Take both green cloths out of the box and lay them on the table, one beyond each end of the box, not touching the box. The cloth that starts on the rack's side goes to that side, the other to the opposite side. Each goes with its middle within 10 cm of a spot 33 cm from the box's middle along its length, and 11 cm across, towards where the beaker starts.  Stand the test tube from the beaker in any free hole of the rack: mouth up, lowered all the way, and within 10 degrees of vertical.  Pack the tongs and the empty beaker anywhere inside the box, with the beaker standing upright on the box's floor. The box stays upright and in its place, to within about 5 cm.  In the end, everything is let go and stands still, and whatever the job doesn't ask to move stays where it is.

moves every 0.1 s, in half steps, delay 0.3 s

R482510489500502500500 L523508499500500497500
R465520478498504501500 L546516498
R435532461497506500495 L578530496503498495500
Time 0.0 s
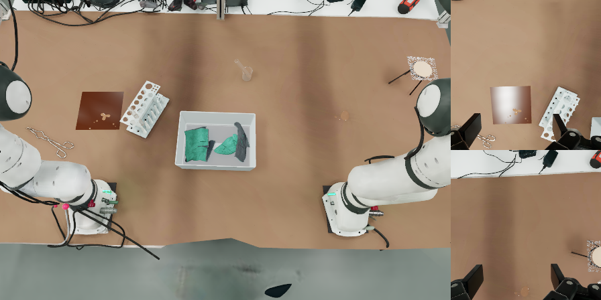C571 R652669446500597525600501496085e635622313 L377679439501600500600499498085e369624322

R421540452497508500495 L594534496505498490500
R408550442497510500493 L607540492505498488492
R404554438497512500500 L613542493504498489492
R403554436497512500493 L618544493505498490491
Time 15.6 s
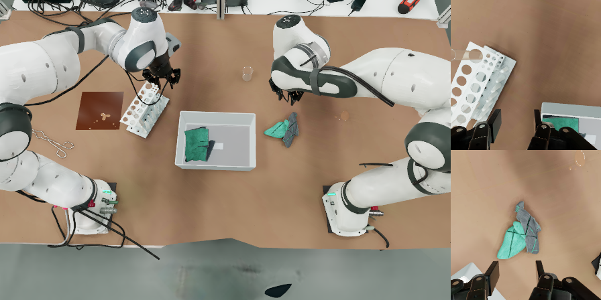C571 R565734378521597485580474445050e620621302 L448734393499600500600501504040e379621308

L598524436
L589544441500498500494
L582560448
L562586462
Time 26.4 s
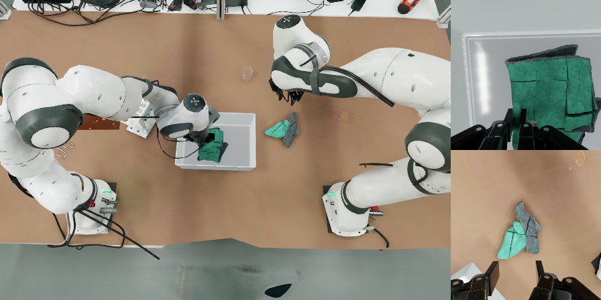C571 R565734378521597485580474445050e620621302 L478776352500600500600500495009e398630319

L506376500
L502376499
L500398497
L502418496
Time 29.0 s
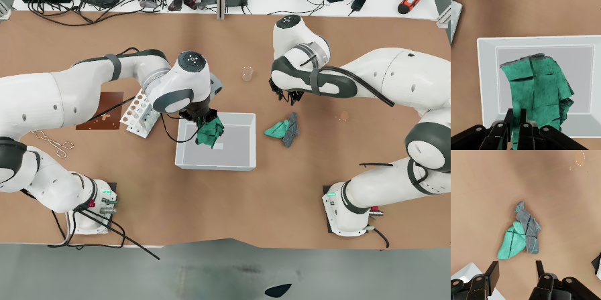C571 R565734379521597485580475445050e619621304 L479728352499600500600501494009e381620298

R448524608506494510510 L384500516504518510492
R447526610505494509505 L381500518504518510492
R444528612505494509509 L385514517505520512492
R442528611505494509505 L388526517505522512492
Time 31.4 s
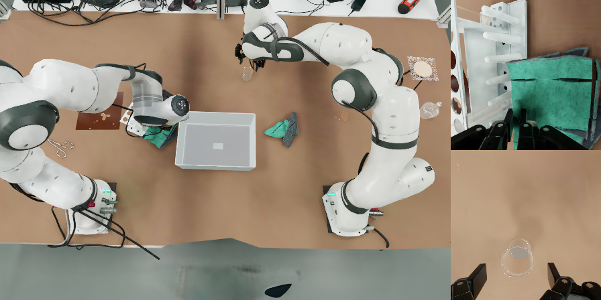C571 R533767441501600500589499454078e602658353 L424772373454586522577551462009e388625317

hold
hold
hold
hold
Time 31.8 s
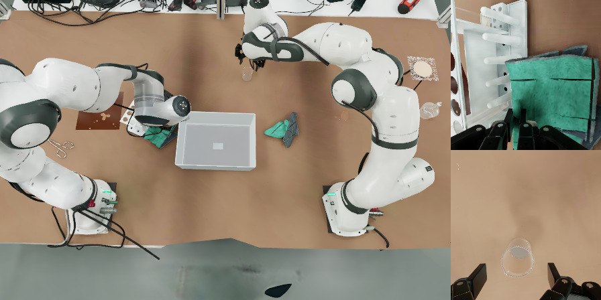C571 R533767442501600500589499454078e602658353 L424773373453586522577552462009e389625318

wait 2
R499512498501482502500 L500492503503500503492
R497524500500464503500 L500484506504500505492
R497538500500476503500 L501480507505500506492
R500542503498492501500 L498482504502500506492
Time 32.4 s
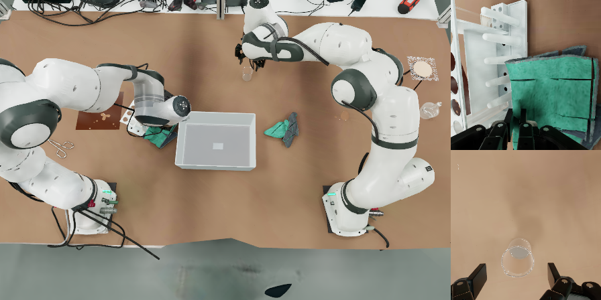C571 R533767442501600500590499457078e602659354 L424772373453585522577552462009e389625318

R497542500500498500493 L498490501501500504514
R497542500501498502493 L500496500500500500511
R500534503501500502494 L500500500500500500511
R501526502 L500500500500500500508
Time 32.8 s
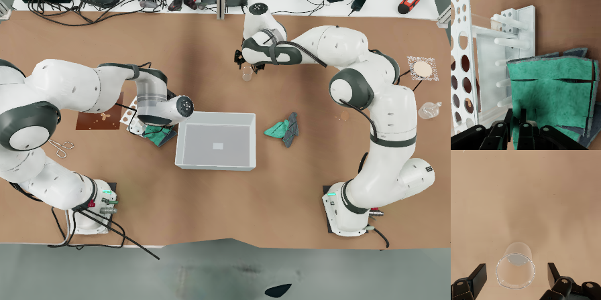C571 R533775441500600499595500470077e602662356 L424769374450583525575556464009e389625317

R498512501500500500460
R497504500500500500460
R498500501500500500460
R500500500500500500460
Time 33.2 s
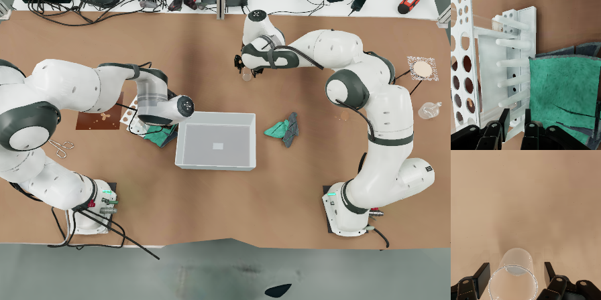C571 R533782441500600500595500470068e601665357 L424769375449583525575556464019e389625317

R500502500500500500460
R500500500500500500460
R500500500500500500460
hold
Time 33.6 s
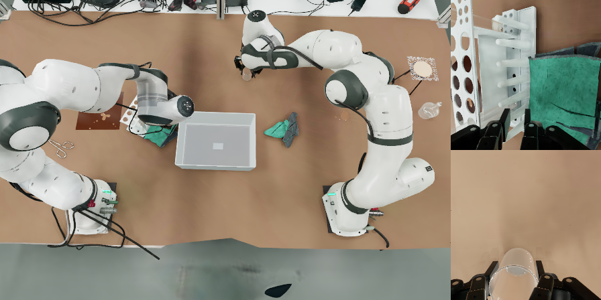C571 R533782442500600500595500470050e601666357 L424769375449583525575556464019e389625317

hold
R499476493 L512478492500500500506
R498450489 L521456485500500500506
R497424481 L526426472496498493511
R497422479 L520416465493494482506
R498446483 L503414461487490469507
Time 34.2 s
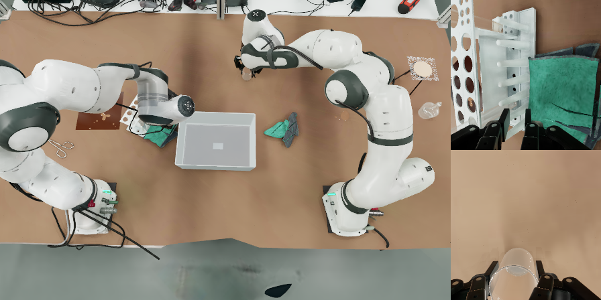C571 R532779441500600500595500470050e601664356 L426766374450583525575556464022e388624314

R501466489 L495420457483488459500
R500488494 L488422455482488455500
R500496494 L489420454483488456500
R499500496 L492428454484488461500
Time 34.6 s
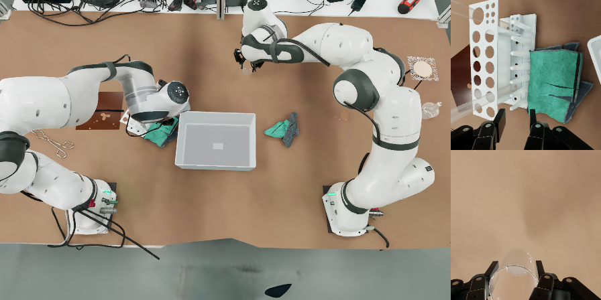C571 R532765438501600500595499470050e602657352 L430749367462591517584541466032e377620296

L492436460486490465500
L493458474489494475500
L497472481493498482500
L502490490496500493500
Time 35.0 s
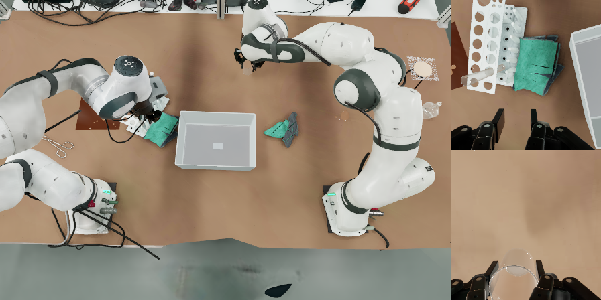C571 R532765438501600500595499470050e603656352 L428732359490599504596511472033e360622274

L502496496
hold
hold
hold
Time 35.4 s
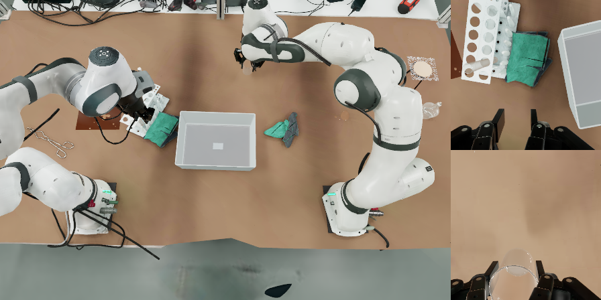C571 R531764438500600500595500470050e603656352 L427727356500600500597500474033e353625268

hold
R495484478 L478502508500492500500
R490470458 L452502518500484500500
R484448429 L414506529500478500500
R481440416 L398506532502474499500
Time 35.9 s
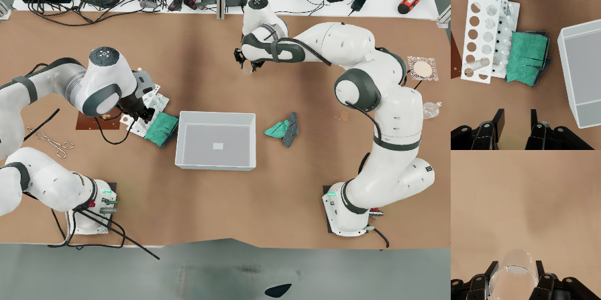C571 R531764437500600500595500470050e603654351 L426727356500600500597500475033e353625267

R476442402 L386510533500470500500
R475444395 L383512532500470500500
R474454390 L380516529500468500500
R473460389 L379520525502466499500
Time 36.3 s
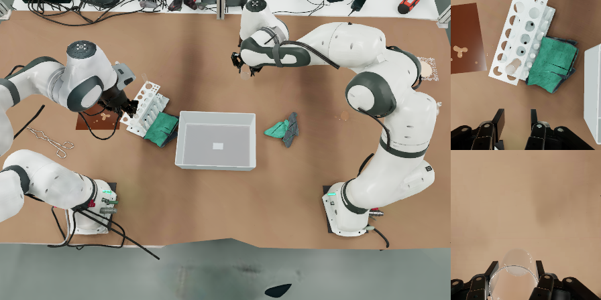C571 R527753422500600500595500470050e605644342 L408729362500600500600500494033e353627262

R473474386 L381526518502464499500
R472482384 L380530514500464500500
R472490384 L380534508501462502500
R470494383 L382538504501462502500
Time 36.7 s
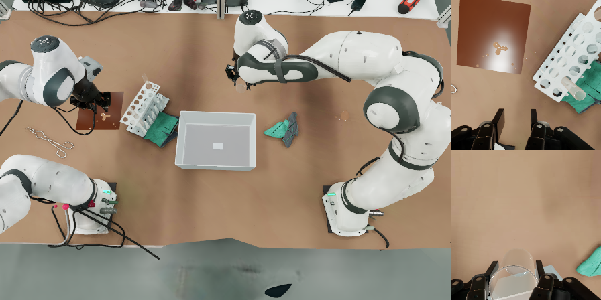C571 R521743399500600500595500470050e607633328 L383732368501600499598500520033e356628258

R471518390 L386544493500462500500
R474538396 L386548487500460500500
R483584438 L390554479500462500500
R491610474 L393558474501462502500
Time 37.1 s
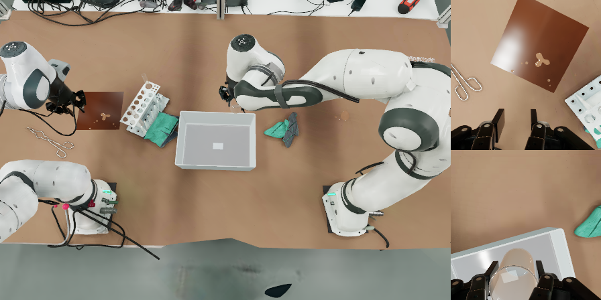C571 R515741373500600500595499470050e607627317 L357740369500600500588500548033e362627259

R494626502 L393560471501464502500
R494618508 L394560472501468502500
R495588507 L403570473500468500500
R495570504 L410580475500466500500
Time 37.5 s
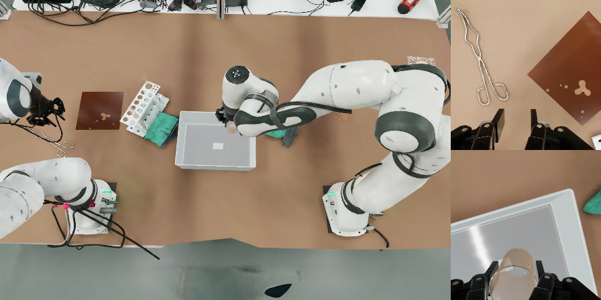C571 R512760360500600499595499470050e603629318 L334751364500600499570500572033e365624267

R495544504 L433582481500480500500
R495528504 L454578487
R497510505501500502522 L479556494
R498506504501500502522 L488538495
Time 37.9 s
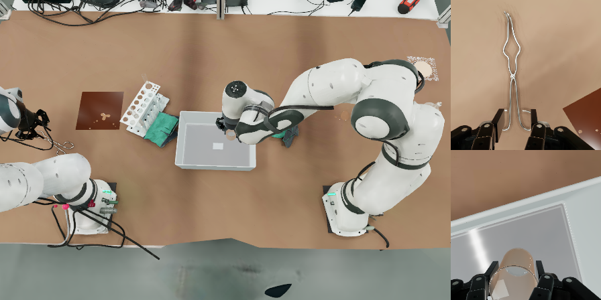C571 R512778361500600499595500470050e597636327 L314766357500600499551501586033e361620285

R500504503500500500522 L496514501
R500502503502500499514 L497504500
hold
hold
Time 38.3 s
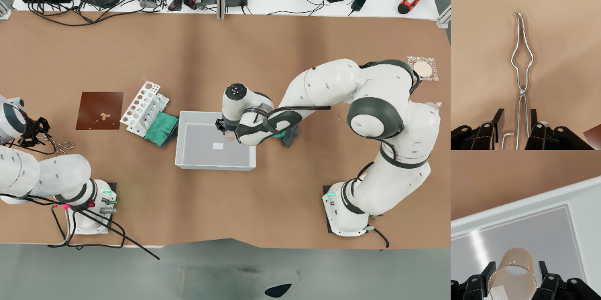C571 R511780361499600500595501470062e595638328 L309777355500600499550500587033e354620300

hold
hold
hold
hold
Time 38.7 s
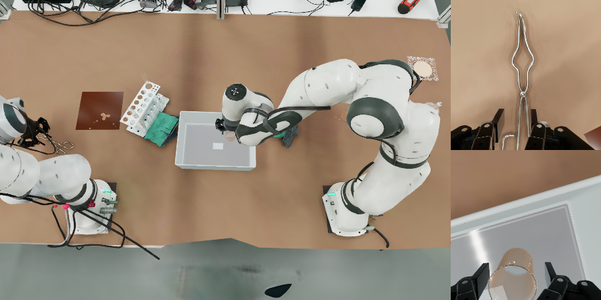C571 R511781361499600500595500470071e595638328 L309777355500600499550500587033e354620301

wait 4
R500472500 L504516505501502502500
R500442500 L508534509
R502398496 L505542506
R503380495 L498532504
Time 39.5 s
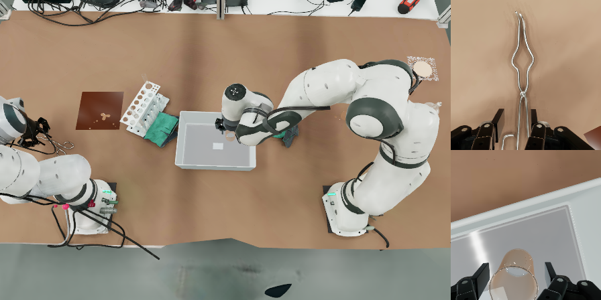C571 R511780361500600500595500470071e596637327 L309777355501600500550500586033e354620302

R505372496 L497514503
R505372496 L498510501
R526376496 L501508502500502500467
R547382496 L498508501500502500467
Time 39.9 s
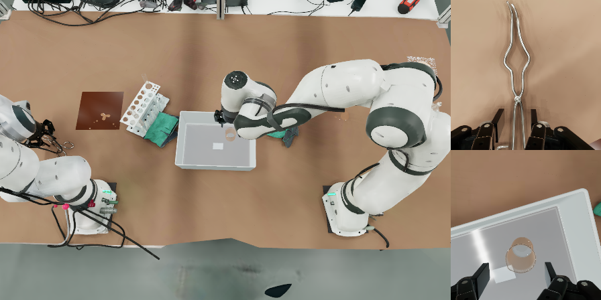C571 R511759362500600501595501470071e602630318 L310784356500600500551500586033e352622311

R588414498 L498504501500500500470
R612444498 L497502500500500500480
R632474500 L498502501500500500483
R629482500 L498502501500500500483
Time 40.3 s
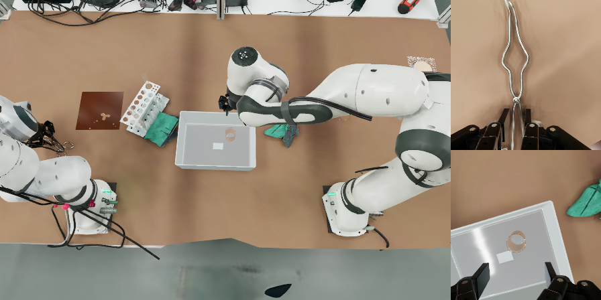C571 R518733362500600501595500470071e613622303 L310785356500600501551499586019e352622313

R628488498 L500502500500500500483
R626488499
R608490499
R588492498
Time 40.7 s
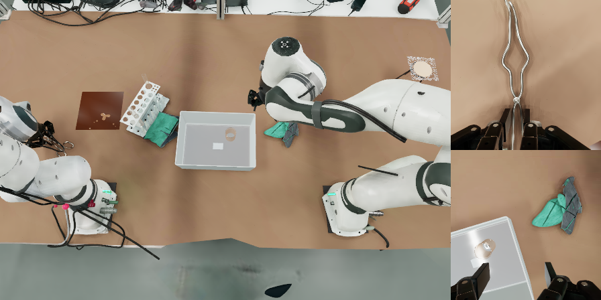C571 R544726363500600500595500470071e625619284 L310785356500600501551499586017e352622313

R554496498
R536498498
R513500497
R506500498
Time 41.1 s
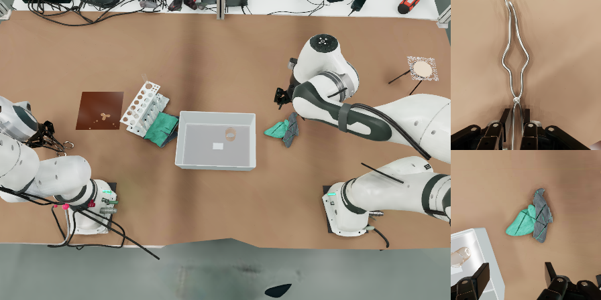C571 R565724363500600500595500470071e633621271 L310785356500600501551499586017e352622313

hold
hold
L491478508
L485452516
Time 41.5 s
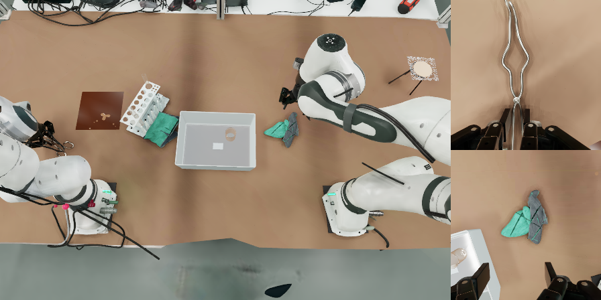C571 R568724363500600500595500470071e634621269 L310785356500600501551499586017e352622312

L480424523
L480418520
L483442514
L488462510
L495484504
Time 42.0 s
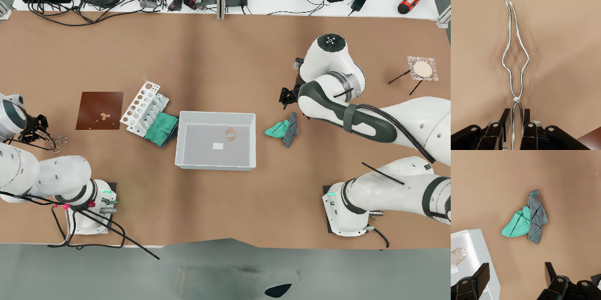C571 R568724363500600500595500470071e634621269 L307775360500600502551499586017e354620302

L499492498
L500498497
hold
L497496500
